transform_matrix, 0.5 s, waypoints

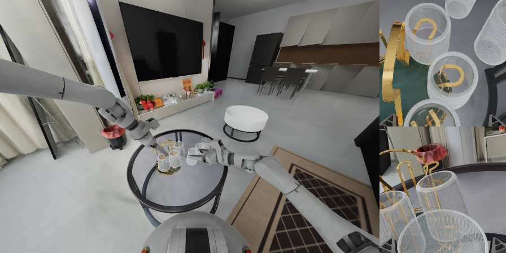R 546 -4 168, 54 73 -43, 73 -65 -18, 85. L 513 194 222, 23 -36 -91, -67 -73 12, 81. Base. Camera 44 25 696, 84 0 -54, 0 -100 -1
right matrix: 0.411 0.734 0.540 0.546 0.213 -0.654 0.726 -0.004 0.886 -0.184 -0.425 0.168; gripper: 0.085
left matrix: 0.702 -0.675 0.229 0.513 -0.584 -0.728 -0.359 0.194 0.409 0.118 -0.905 0.222; gripper: 0.081
base: 0.000 0.000 0.000

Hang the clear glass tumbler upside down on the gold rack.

right matrix: 0.492 0.646 0.584 0.554 -0.211 -0.562 0.800 -0.014 0.845 -0.517 -0.140 0.232; gripper: 0.070
left matrix: 0.829 -0.501 0.249 0.525 -0.203 -0.684 -0.701 0.157 0.521 0.530 -0.669 0.275; gripper: 0.098
